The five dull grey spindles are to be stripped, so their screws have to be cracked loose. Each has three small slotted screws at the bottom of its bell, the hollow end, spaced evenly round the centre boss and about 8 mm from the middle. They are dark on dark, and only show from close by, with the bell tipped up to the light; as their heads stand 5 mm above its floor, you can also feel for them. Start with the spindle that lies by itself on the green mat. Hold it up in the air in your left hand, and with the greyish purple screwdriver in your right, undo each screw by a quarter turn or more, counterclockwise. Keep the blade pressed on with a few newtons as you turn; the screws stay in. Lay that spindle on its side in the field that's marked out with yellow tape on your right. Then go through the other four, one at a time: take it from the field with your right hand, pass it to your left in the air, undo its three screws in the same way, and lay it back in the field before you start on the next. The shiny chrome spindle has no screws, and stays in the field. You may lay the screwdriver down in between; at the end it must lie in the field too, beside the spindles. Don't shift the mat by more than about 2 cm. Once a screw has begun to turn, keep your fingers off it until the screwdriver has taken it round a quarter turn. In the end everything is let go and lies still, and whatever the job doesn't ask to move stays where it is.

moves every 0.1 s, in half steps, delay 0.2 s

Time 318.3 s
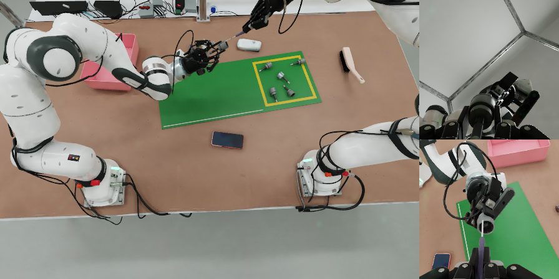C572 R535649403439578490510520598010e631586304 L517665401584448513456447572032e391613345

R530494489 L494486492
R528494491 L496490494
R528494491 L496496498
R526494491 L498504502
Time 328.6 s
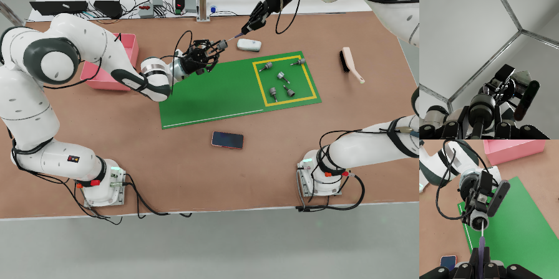C572 R534651404440579488515525596010e630586306 L516662400584448514454445570032e392610342

R500504504
hold
hold
hold
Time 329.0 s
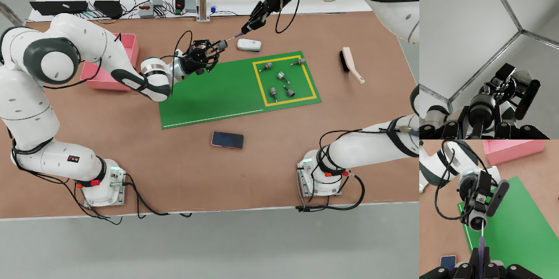C572 R534651404440579488515526595010e630586307 L516663400584448514454445570032e392610342

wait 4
R500500498
R500500496
R500502496
R500502496
R498504498
R498506498
R498506498
R498508498
R498508498
R498508500
R500508500
R500508500
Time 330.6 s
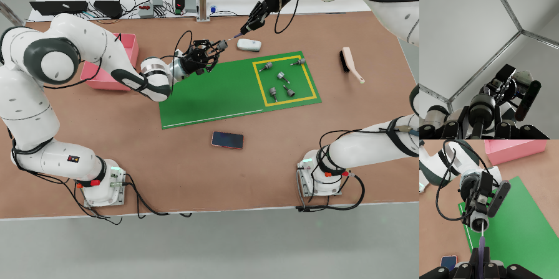C572 R534651404440579487514526596010e630586307 L516663400584448514454445570032e392610342

R500508500
R500506500
R500504502
hold
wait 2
